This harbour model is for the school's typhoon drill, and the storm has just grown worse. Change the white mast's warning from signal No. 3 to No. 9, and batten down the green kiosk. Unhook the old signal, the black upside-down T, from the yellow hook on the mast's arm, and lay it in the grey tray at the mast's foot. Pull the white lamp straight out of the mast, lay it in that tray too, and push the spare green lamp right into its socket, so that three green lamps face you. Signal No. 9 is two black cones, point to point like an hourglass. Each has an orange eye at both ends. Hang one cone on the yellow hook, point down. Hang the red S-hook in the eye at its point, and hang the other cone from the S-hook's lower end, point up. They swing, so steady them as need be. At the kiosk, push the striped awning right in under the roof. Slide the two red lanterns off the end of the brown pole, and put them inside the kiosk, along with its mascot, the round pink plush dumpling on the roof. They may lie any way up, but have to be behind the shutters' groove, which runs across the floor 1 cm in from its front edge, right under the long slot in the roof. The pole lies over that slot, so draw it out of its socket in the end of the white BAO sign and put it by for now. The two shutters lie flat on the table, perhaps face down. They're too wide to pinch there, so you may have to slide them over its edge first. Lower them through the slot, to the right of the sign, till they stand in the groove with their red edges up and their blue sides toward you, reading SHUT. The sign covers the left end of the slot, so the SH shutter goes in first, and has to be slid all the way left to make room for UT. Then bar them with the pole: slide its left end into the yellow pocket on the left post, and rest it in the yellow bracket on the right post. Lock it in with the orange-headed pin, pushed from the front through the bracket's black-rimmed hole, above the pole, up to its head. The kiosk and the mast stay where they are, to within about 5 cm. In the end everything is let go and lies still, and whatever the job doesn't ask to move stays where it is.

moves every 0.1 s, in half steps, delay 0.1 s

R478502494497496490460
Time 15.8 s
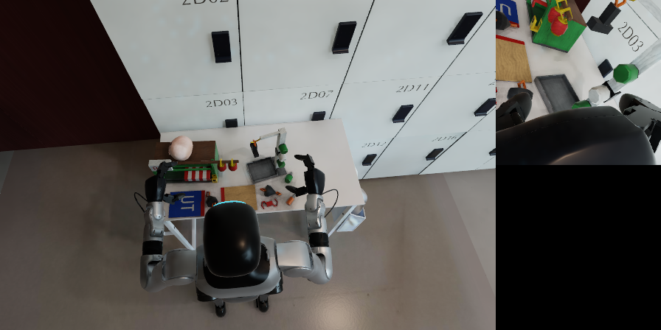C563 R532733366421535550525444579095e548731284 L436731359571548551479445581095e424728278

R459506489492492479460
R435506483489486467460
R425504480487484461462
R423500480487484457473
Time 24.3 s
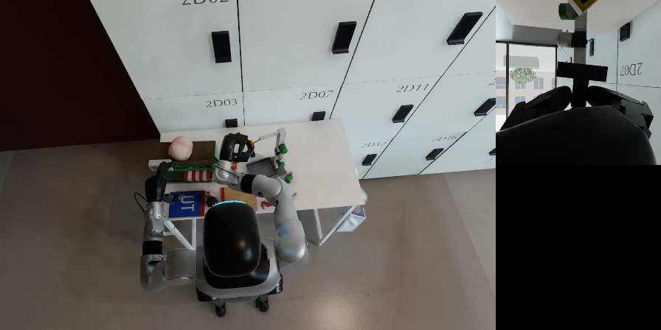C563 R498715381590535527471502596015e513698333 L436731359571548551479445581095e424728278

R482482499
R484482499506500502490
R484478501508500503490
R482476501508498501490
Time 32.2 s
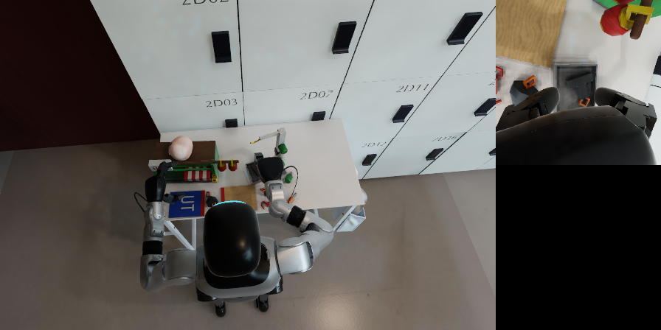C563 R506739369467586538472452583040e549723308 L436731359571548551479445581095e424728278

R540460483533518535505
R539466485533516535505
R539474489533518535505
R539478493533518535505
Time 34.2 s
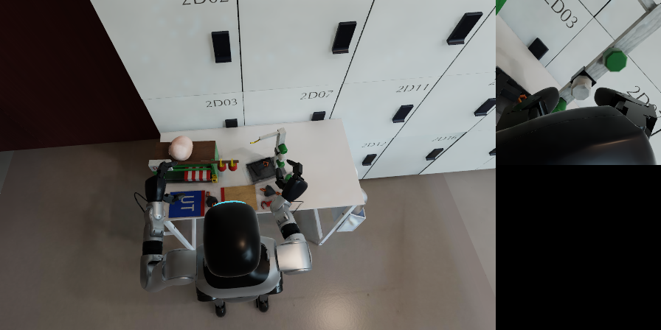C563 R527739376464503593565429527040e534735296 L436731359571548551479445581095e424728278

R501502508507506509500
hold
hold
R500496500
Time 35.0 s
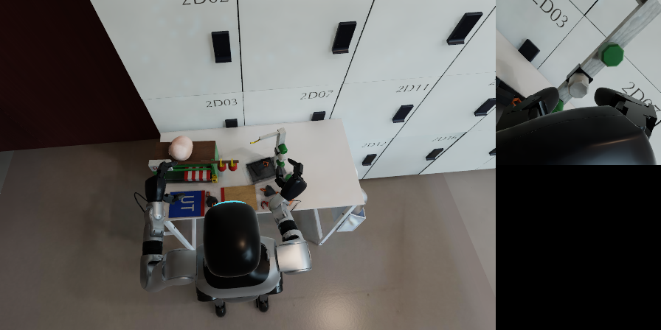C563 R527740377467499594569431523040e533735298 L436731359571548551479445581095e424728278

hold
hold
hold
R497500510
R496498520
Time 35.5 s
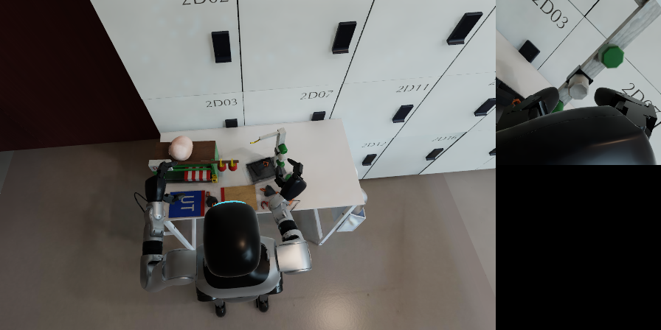C563 R527739377467498594569431523040e532735299 L436731359571548551479445581095e424728278

R496502522
R499506512
R501506510
R499504512
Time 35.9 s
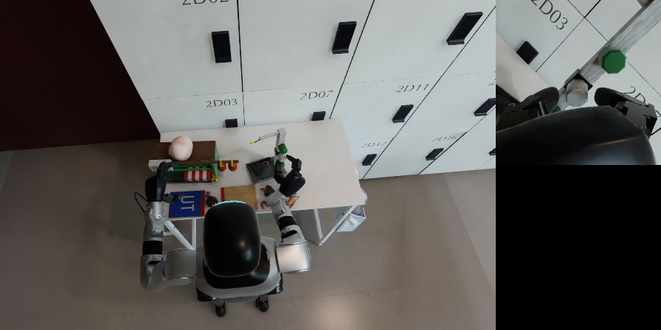C563 R526739380466499594568431524040e531734303 L436731359571548551479445581095e424728278

R497502514
R497504514
R497504512e481498510
R499504508498502502460e484500505
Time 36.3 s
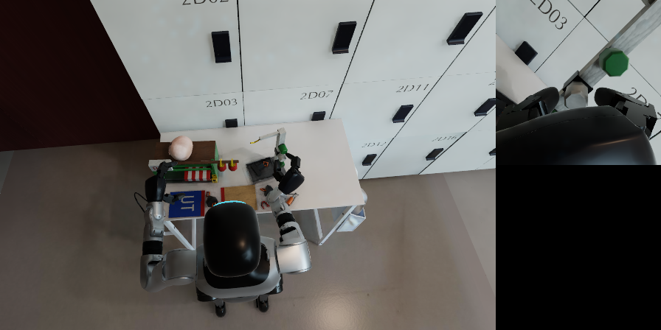C563 R525739383467498594569431523040e530733305 L436731359571548551479445581095e424728278

R498504502498500500460
R502500502500500498471
R500500502500500498479
R500500502500500500479
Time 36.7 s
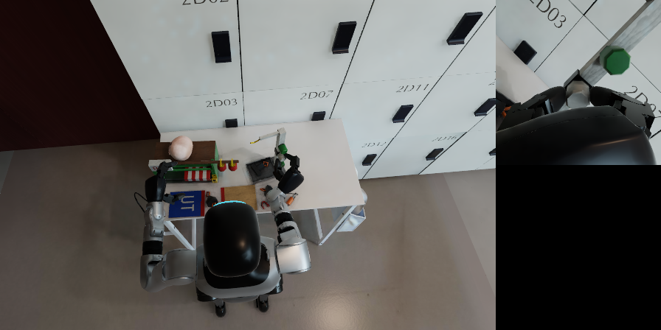C563 R525739383467499594569431523025e529733305 L436731359571548551479445581095e424728278

R500500500500500500479
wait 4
R505500484
R511500467
R516498453
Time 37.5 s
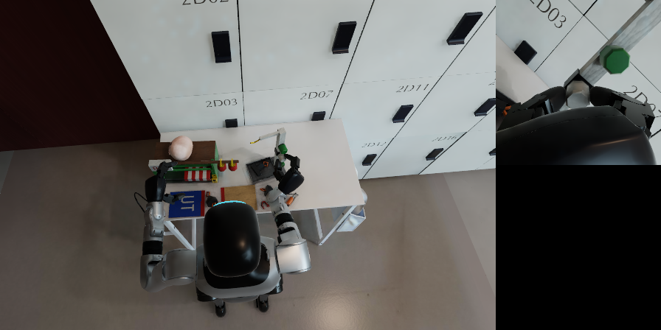C563 R526739381467499594569432523025e530734302 L436731359571548551479445581095e424728278

R516498449
R510496455501494486490
R499490460500490474490
R491490465499488464490
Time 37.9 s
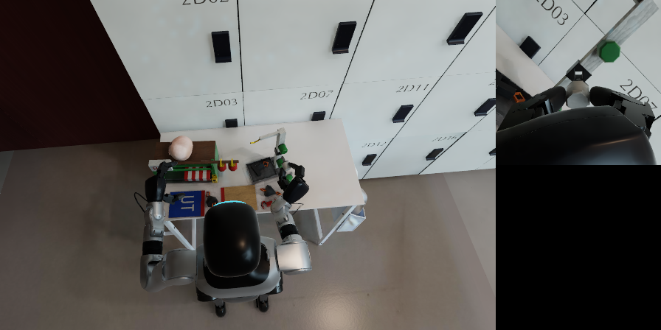C563 R530739372466502594564427525025e534736293 L436731359571548551479445581095e424728278

R485492467497486460490
R482492472498486456490
R482492476498486456490
R481494482498488456490
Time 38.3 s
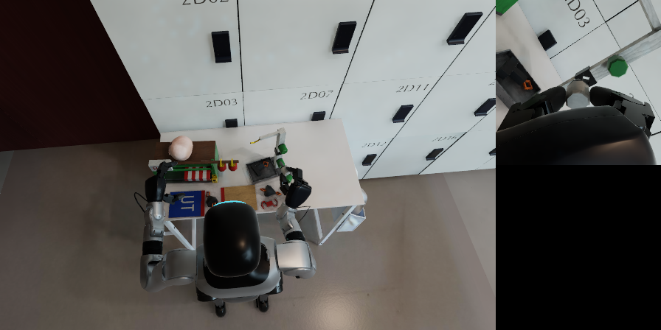C563 R527738368460513591540414530025e539735288 L436731359571548551479445581095e424728278

R481496484496490455490
R479500488496490455490
R479500490494490453490
R480502496494490453490
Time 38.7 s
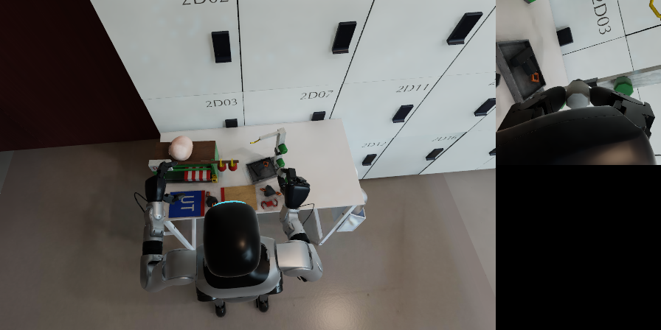C563 R523737366459526587513407534025e543734287 L436731359571548551479445581095e424728278

R480502498494492453490
R480504502496492455490e510496503
R479502506496492455490
R483502509496492454490
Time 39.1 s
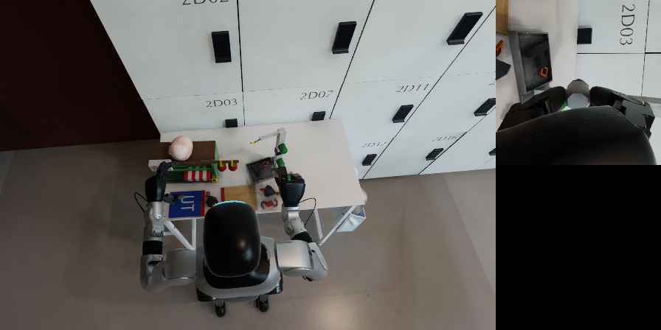C563 R520737367463540584485409537025e546732288 L436731359571548551479445581095e424728278

R483502511496492454490
R483504511498492454490
R483504513498492456490
R487506513498494454490
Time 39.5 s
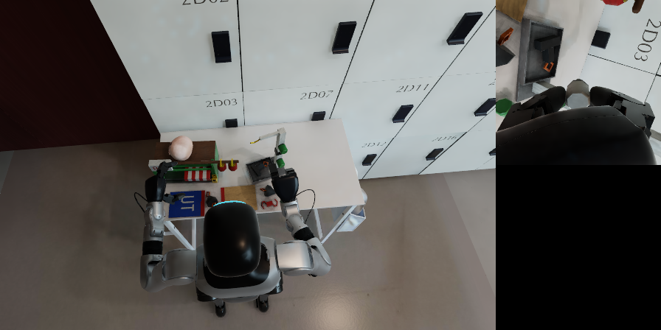C563 R516738369471552580457418537025e548730292 L436731359571548551479445581095e424728278

R489506515498494454490
R491506515498494454490
R491508515498494456490
R495512518498494456490
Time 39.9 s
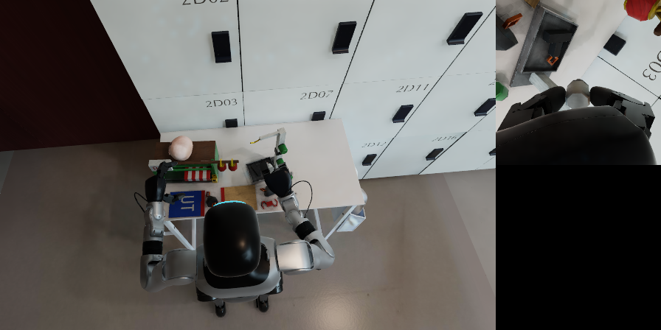C563 R513738372482559578434434535025e550728297 L436731359571548551479445581095e424728278

R498514520498494454490
R500520520498494454490
R502524522498494454490
R504532524500494454490
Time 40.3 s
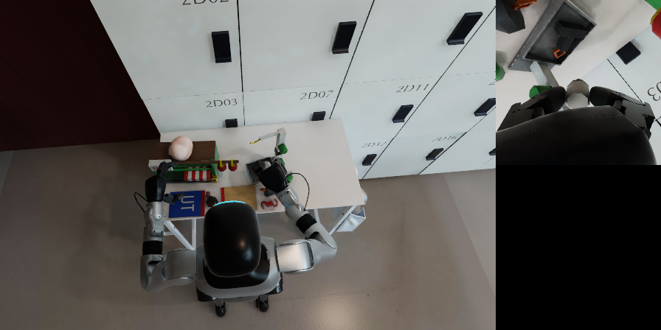C563 R511741376495563577416455530025e551725302 L436731359571548551479445581095e424728278

R508536527502492454490
R512546527502492454490
R516552529502492456490
R518556526503494460490
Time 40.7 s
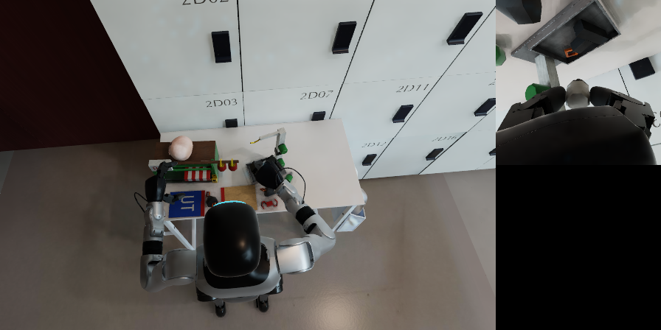C563 R511747380506562578406477525025e550723307 L436731359571548551479445581095e424728278

R518554522503494466490
R517540515504496474490
R517530513503498484490
R513526509503500492490e491492517
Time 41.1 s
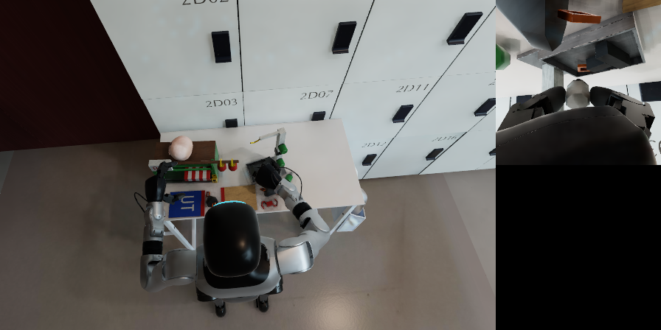C563 R513756383514559580402498519025e546723312 L436731359571548551479445581095e424728278

R511522509502502496490e491492517
R512518505
R512516505
R510512505
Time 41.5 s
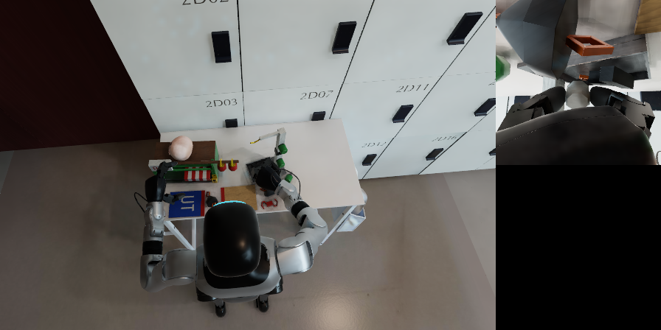C563 R513760383515557581402501517025e544723314 L436731359571548551479445581095e424728278

R508514505
R510518503
R510518501
R510510501
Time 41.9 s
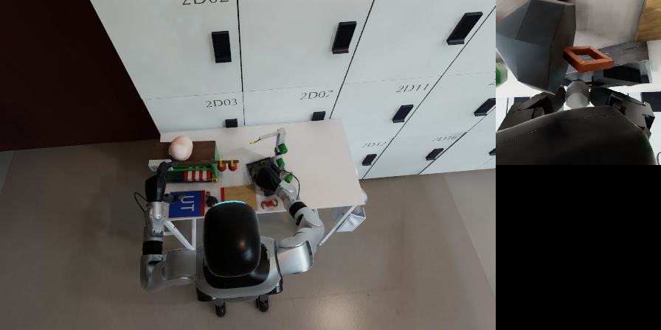C563 R513761384514556582402499517025e542723314 L436731359571548551479445581095e424728278

R510508501e502494506
R510508499496504500520
R510510499496504500520
R510508499496506500516
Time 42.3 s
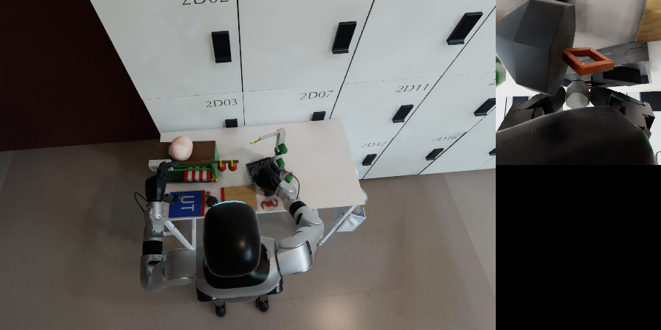C563 R513763383514557581401500517029e542723315 L436731359571548551479445581095e424728278

R510500503500504502510
R506498502500504502508
R504498502500502500506
R502498502500500500506
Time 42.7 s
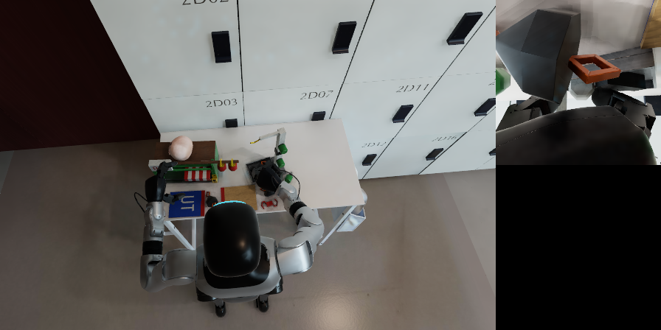C563 R514763384516558580402500519033e542723315 L436731359571548551479445581095e424728278

R500498500502500500505
R498498500502500500505
R498498502502498500505
R498500500500498500505
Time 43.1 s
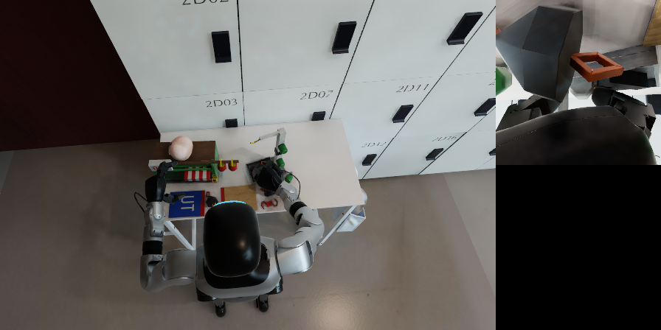C563 R515763384516557581402500519033e542723315 L436731359571548551479445581095e424728278

R498500500500500500505
R498500500500500500505
R500500500500500500505
R500500500500500500505
